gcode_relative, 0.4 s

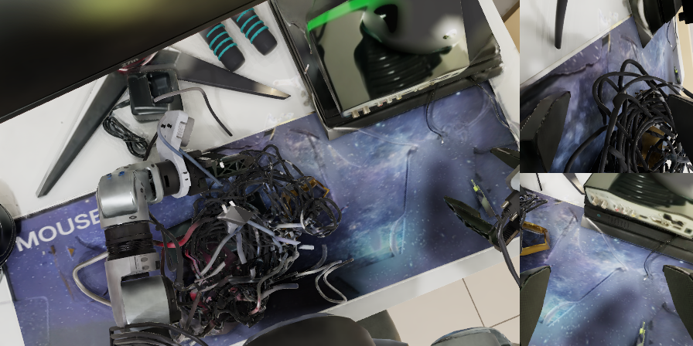R 176 -272 178, 73 35 -59, 42 -91 -3, 82. L 321 2 39, 5 -88 -48, -37 -46 80, 73. Camera 158 17 843, 16 -5 -99, -32 -95 0

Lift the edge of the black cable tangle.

T2 G91 G1 X-5.4 Y-10.5 Z0.0 A0.0 B0.1 C0.0 S73.9
